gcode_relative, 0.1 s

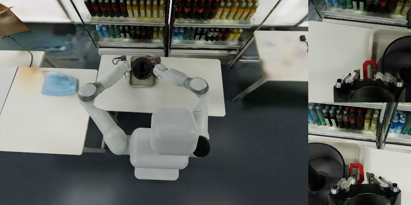R 745 38 77, 64 12 -76, 18 -98 0, 25. L 698 302 78, 49 10 -87, 18 -98 -1, 26. Camera -42 17 1303, 32 2 -95, 3 -100 -1

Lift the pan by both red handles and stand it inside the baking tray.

T1 G91 G1 X-2.1 Y-0.9 Z6.8 A0.0 B0.0 C0.0 S25.6
T2 G91 G1 X-1.2 Y-0.8 Z7.4 A0.0 B0.0 C0.0 S26.3
